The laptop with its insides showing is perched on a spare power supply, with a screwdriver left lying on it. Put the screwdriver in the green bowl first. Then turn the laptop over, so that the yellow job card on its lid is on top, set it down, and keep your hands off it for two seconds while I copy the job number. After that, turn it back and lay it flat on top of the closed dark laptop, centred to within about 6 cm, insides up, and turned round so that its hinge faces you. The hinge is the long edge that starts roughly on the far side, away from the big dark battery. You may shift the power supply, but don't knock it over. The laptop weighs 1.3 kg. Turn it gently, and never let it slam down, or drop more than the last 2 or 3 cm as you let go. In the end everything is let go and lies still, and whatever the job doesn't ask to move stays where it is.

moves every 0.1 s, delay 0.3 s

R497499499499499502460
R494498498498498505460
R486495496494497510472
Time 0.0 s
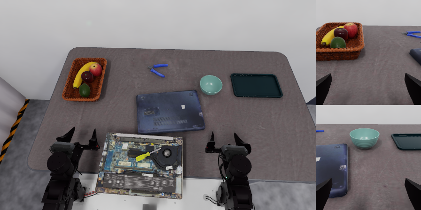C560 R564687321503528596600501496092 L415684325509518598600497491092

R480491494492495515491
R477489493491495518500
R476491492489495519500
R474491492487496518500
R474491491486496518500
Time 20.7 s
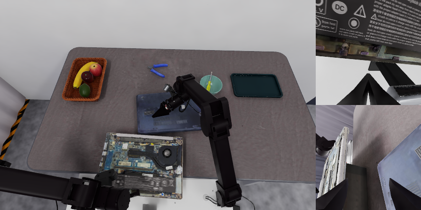C560 R489692343419536453507585553051 L467694255533594493592470526000

L502501516499491500500
L502501523502489499500
L502501532505486500500
L502502538508484500500
L502502540509484501500
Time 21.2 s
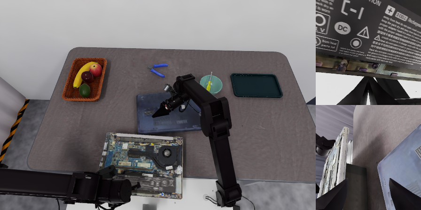C560 R489692343419536453507585553051 L468694258534593490589471535000

L502503541509484501500
L501503540509485501500
L500503538509485502500
L500502531509489502500
L499502525508491502500
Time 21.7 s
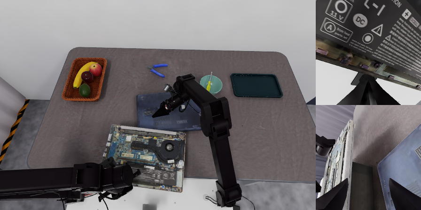C560 R489692343419536453507585553051 L469694267535593493582472550000

L498502520508493501500
L499502518508494501500
L498502514508496501500
L498501511509497501500
L498501509516493501500
